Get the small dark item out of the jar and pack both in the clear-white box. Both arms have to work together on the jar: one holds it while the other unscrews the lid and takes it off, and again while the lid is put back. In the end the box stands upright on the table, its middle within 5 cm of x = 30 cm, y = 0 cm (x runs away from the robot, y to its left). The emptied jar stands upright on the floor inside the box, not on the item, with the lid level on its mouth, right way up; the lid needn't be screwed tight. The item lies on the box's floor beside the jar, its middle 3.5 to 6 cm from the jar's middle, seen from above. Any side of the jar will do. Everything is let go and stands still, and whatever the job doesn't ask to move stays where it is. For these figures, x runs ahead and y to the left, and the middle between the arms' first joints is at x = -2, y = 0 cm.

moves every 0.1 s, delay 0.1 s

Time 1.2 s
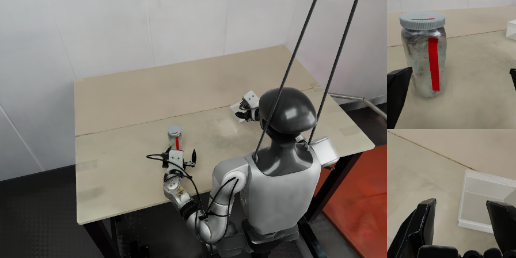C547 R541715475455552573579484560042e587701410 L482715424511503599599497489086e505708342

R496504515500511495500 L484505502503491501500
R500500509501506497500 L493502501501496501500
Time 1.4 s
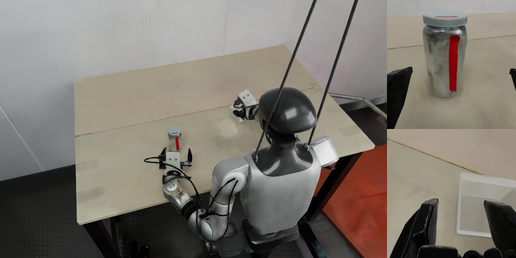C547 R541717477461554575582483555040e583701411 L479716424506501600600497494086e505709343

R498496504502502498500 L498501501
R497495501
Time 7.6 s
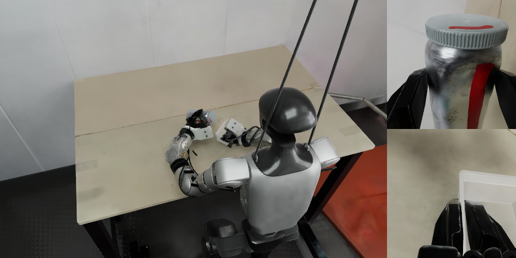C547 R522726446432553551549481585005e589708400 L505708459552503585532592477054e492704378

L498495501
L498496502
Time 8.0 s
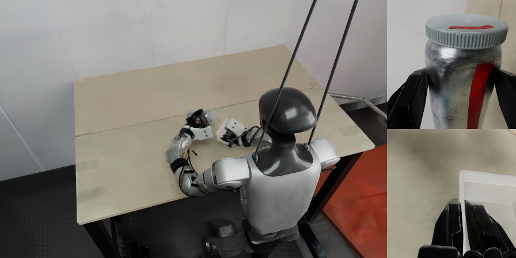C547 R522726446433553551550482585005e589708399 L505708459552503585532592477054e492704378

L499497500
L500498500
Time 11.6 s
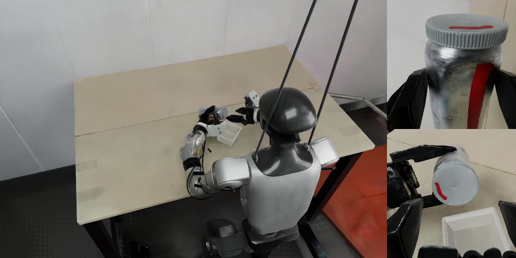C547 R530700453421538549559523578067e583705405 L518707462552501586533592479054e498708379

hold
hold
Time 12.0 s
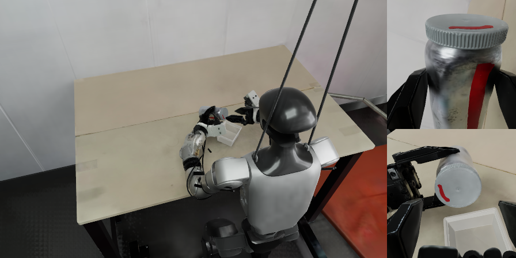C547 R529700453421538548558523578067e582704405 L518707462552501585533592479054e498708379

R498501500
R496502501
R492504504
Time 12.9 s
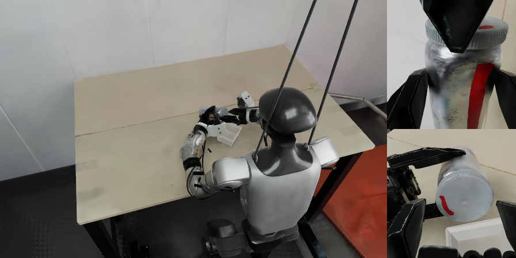C547 R524703455421539547558523578063e580704406 L518707462552501585533592479054e498708379

R499500502
hold
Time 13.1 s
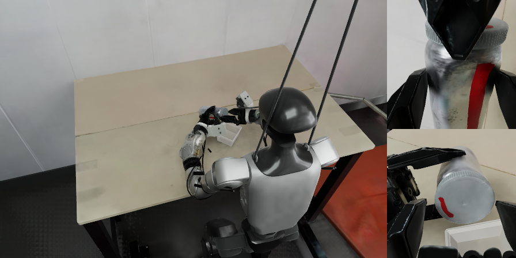C547 R523703456421539547558523578062e580704406 L518707462552501585533592479054e498708379

R501499502
R501499501
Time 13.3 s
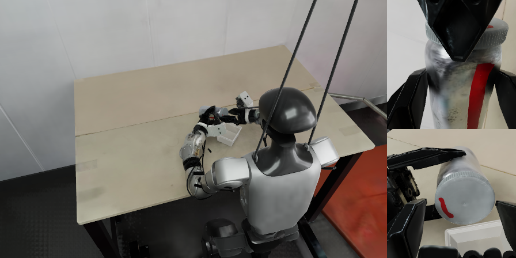C547 R523703456421539547558523578062e580704406 L518707462552501585533592479054e498708379

hold
hold
hold
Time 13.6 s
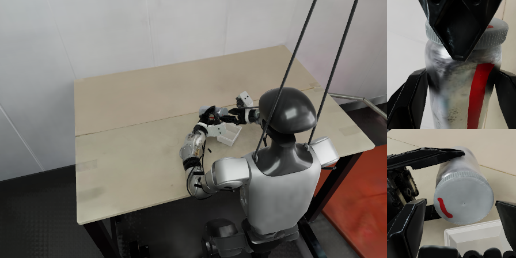C547 R523703456421539548558523578062e580704406 L518707462552501585533592479054e498708379

hold
hold
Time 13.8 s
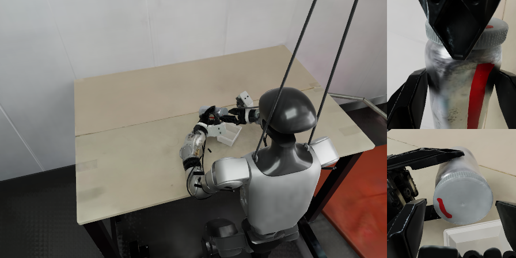C547 R523703456421539548558522578062e580704406 L518707462552501585533592479054e498708379

hold
hold
R500500500500500500460
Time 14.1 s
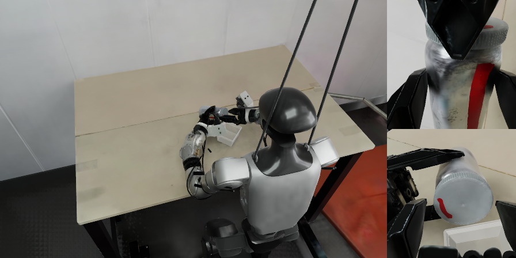C547 R523703456421539548558522578062e580704406 L518707462552501585533592479054e498708379

R500500500500500500460
R499500500499499500460
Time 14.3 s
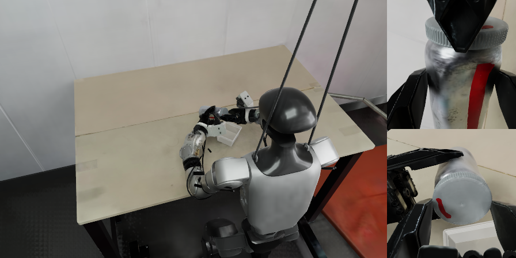C547 R523703456422539548559522578049e580704406 L518707462552501585533592479054e498708379

R500500500499499500460
R500500500499500501460
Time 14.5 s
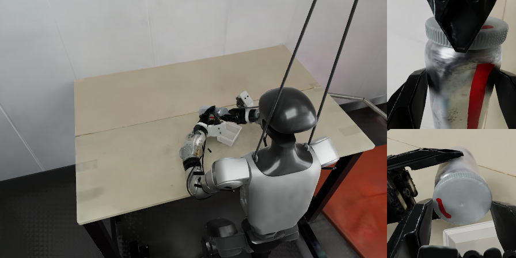C547 R523703456422539548559522578049e580704406 L518707462552501585533592479054e498708379

R500500500509495495490
R500500500519491489490
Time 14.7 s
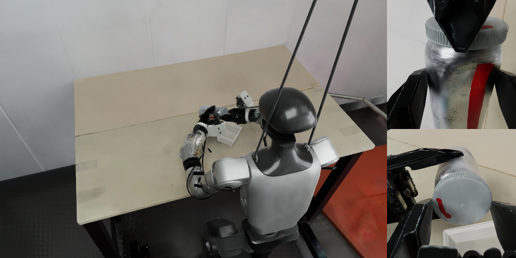C547 R523703456421539548558521578049e580704406 L518707462552501585533592479054e498708379

R498500499534484480490
R498500499543480475490
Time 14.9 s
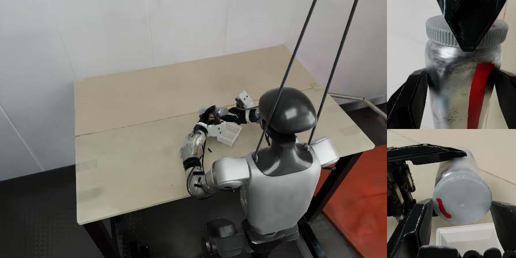C547 R524703456421539548554506584049e585703408 L518707462552501585533592479054e498708379

R497500498548477472490
R497500498549476472490
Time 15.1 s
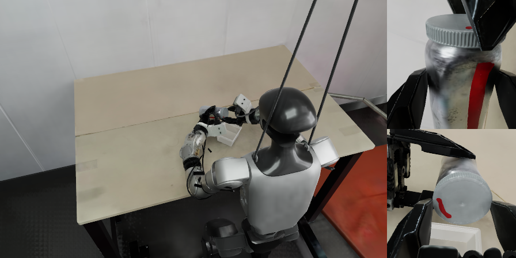C547 R524703456421539548541475588049e591700410 L518707462552501585533592479054e498708379

R497500499549476472490
R497499499549476472490
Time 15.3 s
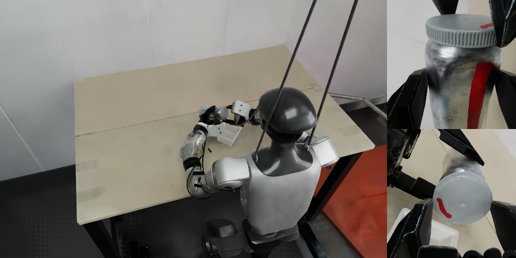C547 R524703457421539548521444580049e597696413 L518707462552501585533592479054e498708379

R498499499542480476490
R498499499534483481490
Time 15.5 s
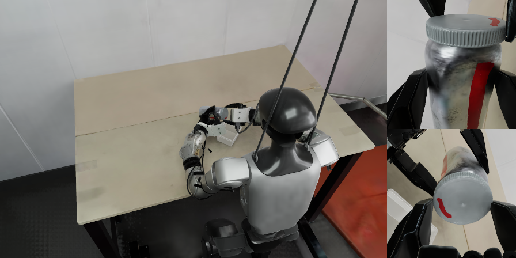C547 R524703457421539548499422562049e601692416 L518707462552501585533592479054e498708379

R501498498519490490490
R504496497509496496490
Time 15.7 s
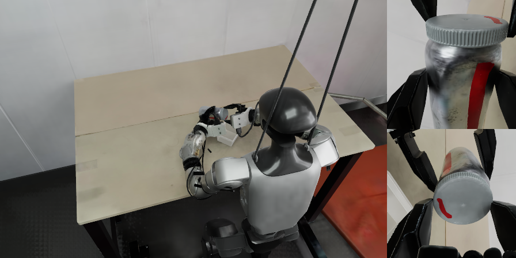C547 R524703457421539548485413547049e603689417 L518707462552502585533592478054e498708379

R506494496 L500498501
R506494496 L500498501
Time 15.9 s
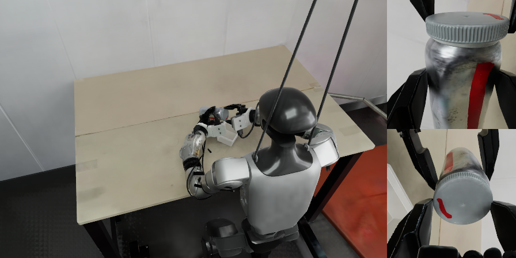C547 R525703456421539548482411542049e604688417 L518707462552502585532592478054e498708379

R504495498 L500498501
R503495501 L500498500
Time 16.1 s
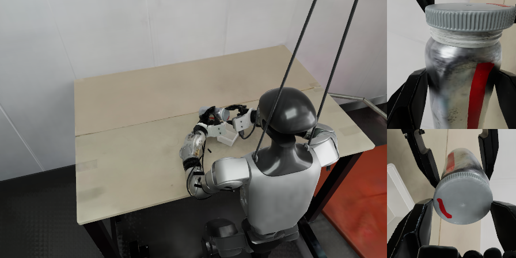C547 R525703454421539546481411542049e604688417 L518707462552502586533592479054e498708379

R505495507 L502499499
R504495507 L502499499
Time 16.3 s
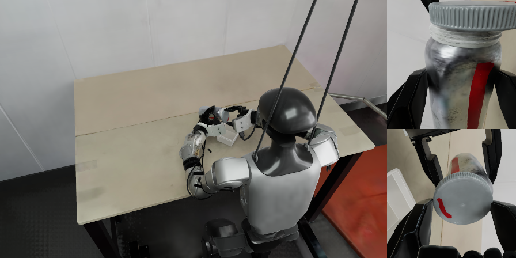C547 R525703453420540545480412543049e605688416 L518707462551501586533592479054e498708379

R504494507
R504494507
R503495506
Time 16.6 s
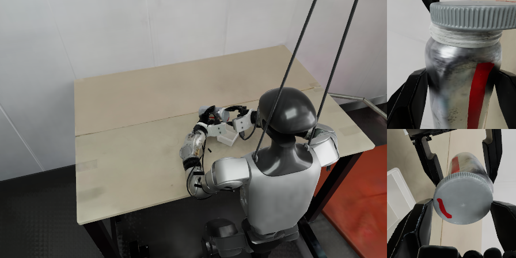C547 R525703454420539546481412542049e605688416 L518707462552501586533592479054e498708379

R502497505
R502498503
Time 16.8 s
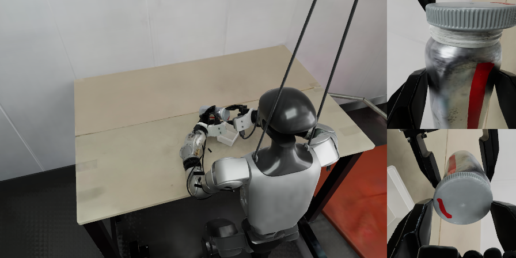C547 R525702455421539547482411542049e605688416 L518707462552501585533592479054e499708379

R501499502
hold
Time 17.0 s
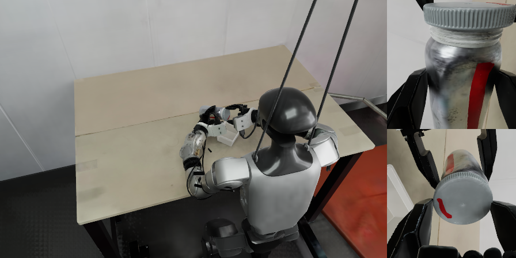C547 R526702455421538547482411542049e605688416 L518707462552501585533592479054e499708379

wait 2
R503499499
R505498498
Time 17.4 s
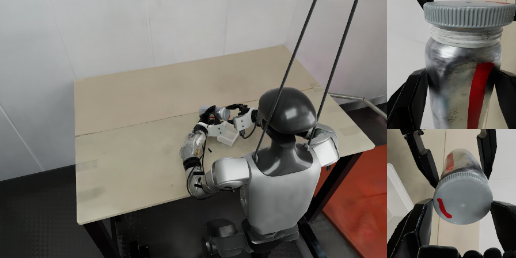C547 R526702455421538548482411542049e605688416 L518707462552501585533592479054e499708379

R509492492498500499490
R512487488497500499490 L500501500499501501490
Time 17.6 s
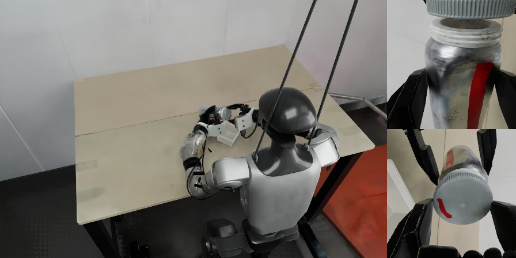C547 R527701455421539548482411542049e606687416 L518707462552501585533592479054e499708379

R515482484494502498490 L501503499498503505490
R515478482492503497490 L503505498496505510490
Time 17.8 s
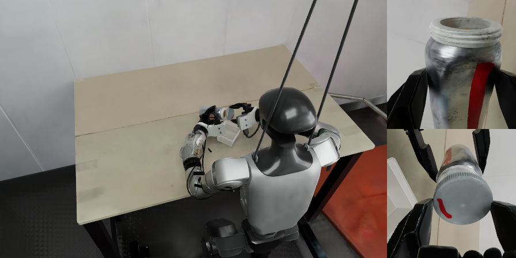C547 R530699453422540548481412544049e608686416 L518707462553502585532592478054e498708379

R513477482491504496490 L505507497495508516490
R511478485492504495490 L508509495493510521490
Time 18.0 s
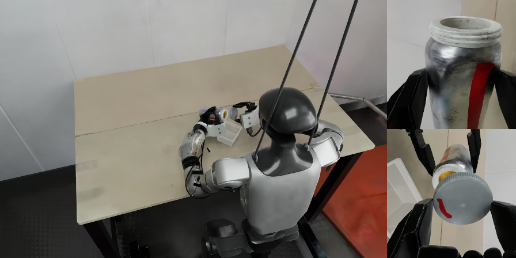C547 R532695450424544548480415548049e609684416 L518708462555508583525593474054e497707380

R508485489494503496490 L509510494493511525490
R507492492495502497490 L509511494492512526490
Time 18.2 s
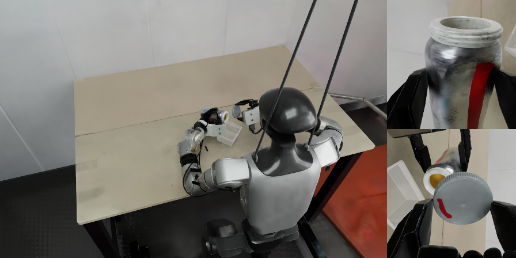C547 R534691448426548548479417552049e609682417 L520710461559519579511594469054e495705381

R504498496497501498490 L508511495493512526490
R501499498 L507511494494512526490
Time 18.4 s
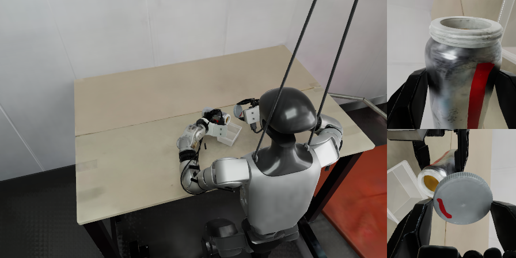C547 R535690447428550547479419554049e608681418 L521711460561532573494593465054e493703382

L506511495499512525490
L506509496504512523490
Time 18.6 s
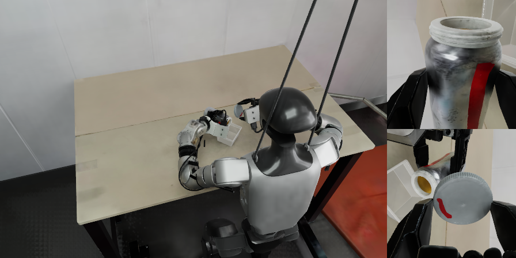C547 R535689447428551547479419555049e608680418 L522713458561543567477590463054e491700385

L505507498511512521490
L505506499515513519490
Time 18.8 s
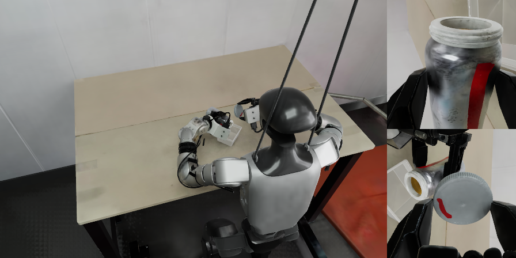C547 R535689447428551547479419555049e608680418 L524714458560549563463587468054e490699386

L504503498519512519490
L505502498521512518490
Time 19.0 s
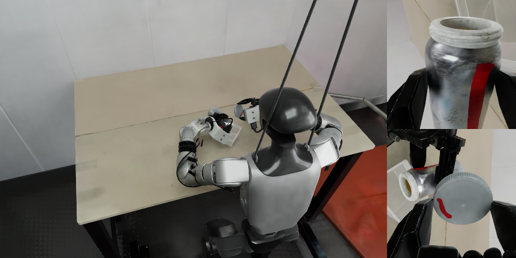C547 R535689447428551547479419555049e608680418 L525716457560550563451585480054e490698386

L504500497523510518490
L503500497524509518490
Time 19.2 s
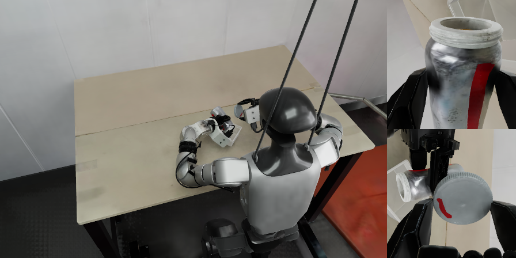C547 R535689447428551547478419555049e608680418 L526716456560548564442581494054e489698385

L503496497525507517490
L502492498526506516490
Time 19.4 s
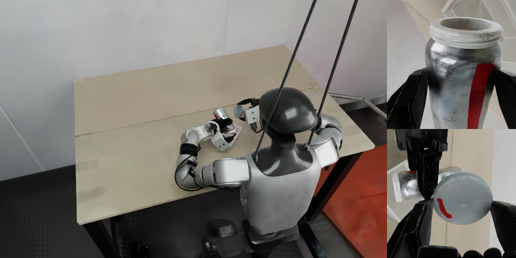C547 R535689447428551547478419555049e608680418 L528717455560545567434575509054e488699383

L501491498524505514490
L500491498522504512490
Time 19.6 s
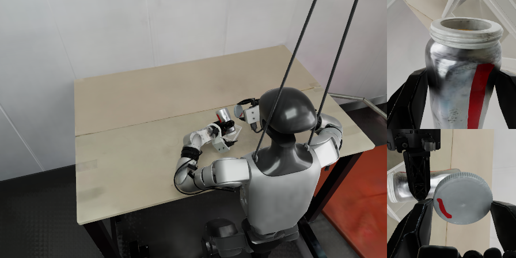C547 R535689447428551547478419555049e608680418 L529716454559540570429567522054e488700380

L499492500517503509490
Re498505499 L498493501513501507490
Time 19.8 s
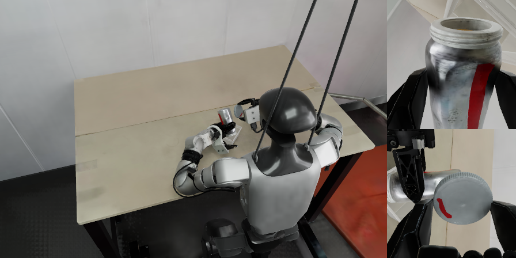C547 R535689447428551547478419555049e608680418 L529715453560536572426559532054e487700378

Re498505499 L496495502507500504490e493493498
R501498502 L495496503504499502490e493493499
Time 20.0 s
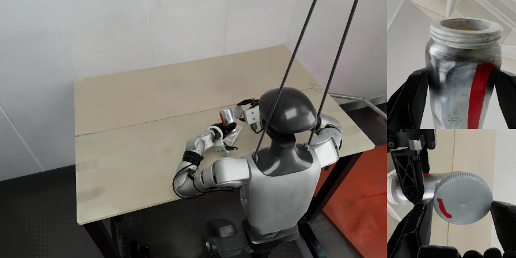C547 R535690446428552546477420555049e608680418 L530714453560533573425555537054e487700377

R502498503 L496497503
L497496504
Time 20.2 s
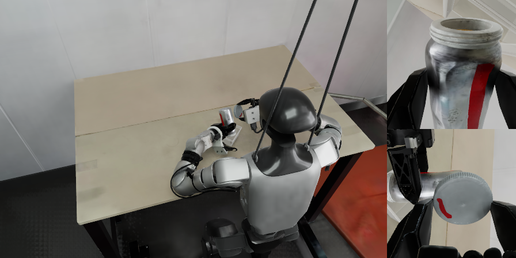C547 R535689446428551547478419555049e608681418 L530714453560533573424553538054e486699377

L495497504
L495497503
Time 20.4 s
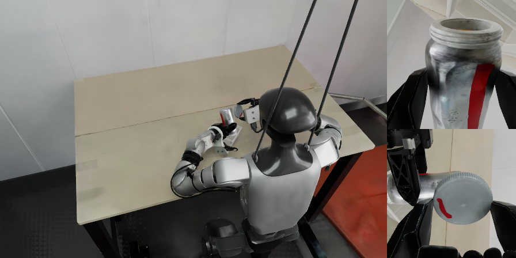C547 R535689446428551547478419555049e608681418 L530714453560533573424554538054e486699377

L496498503
L497499502
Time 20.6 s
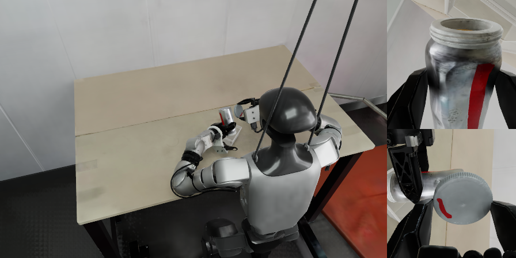C547 R535689447428551547478419555049e608681418 L529714454559532574424554537054e486699377

L498500501
hold
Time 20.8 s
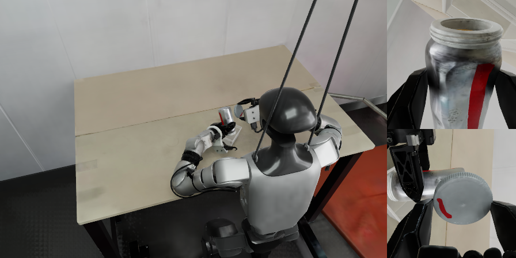C547 R535689447428551547478419555049e608681418 L529714454559532574424553537054e486699377

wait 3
L500500501498499499490
L499500501495499498490
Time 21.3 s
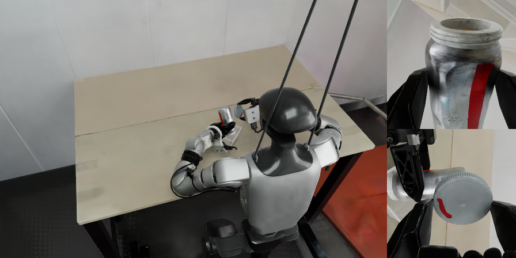C547 R535689447428551547478419555049e608681418 L529714454558532575424553537054e485699377

L498500502489497494490
L498500503484496491490
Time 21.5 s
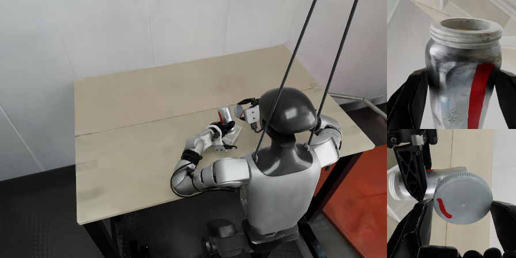C547 R535689447428551547478419555049e608681418 L528713454558534574424555535054e485698378

L496501505479494487490
L497501505476493484490
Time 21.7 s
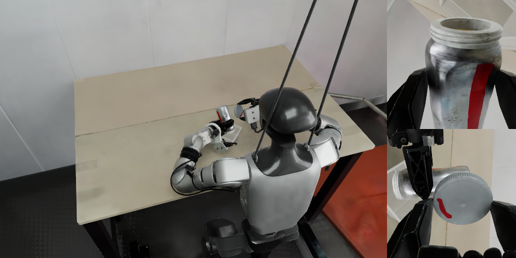C547 R535689447428551547478419555049e608681418 L527713455557538573426561526054e486698380

L495501504475492482490e500492513
L495499503475491481490e499492511
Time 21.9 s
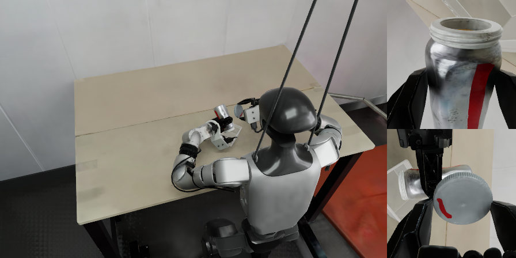C547 R535689447428551547478419555049e608681418 L526713457557542571430570514054e486697382

L495498502476489481490
L495499501476488480490
